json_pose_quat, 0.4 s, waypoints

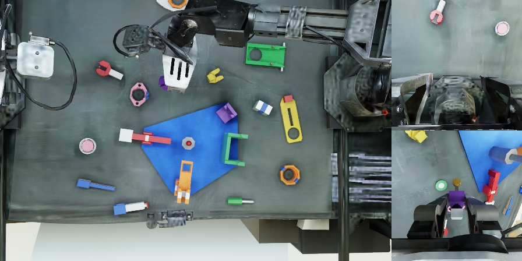R 13 6 97, -34 18 -92, -93 11 36, 24. L -5 290 244, 1 -7 -100, -100 0 -1, 63. Camera -122 0 852, 3 -6 -100, 0 -100 6
{"right": {"position": [0.013, 0.006, 0.097], "rotation": [0.070, 0.640, -0.743, -0.182], "gripper": 0.024}, "left": {"position": [-0.005, 0.290, 0.244], "rotation": [0.022, 0.708, -0.705, 0.026], "gripper": 0.063}}

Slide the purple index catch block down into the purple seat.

{"right": {"position": [-0.010, -0.008, 0.111], "rotation": [0.112, 0.504, -0.828, -0.217], "gripper": 0.000}, "left": {"rotation": [0.022, 0.708, -0.705, 0.025]}}
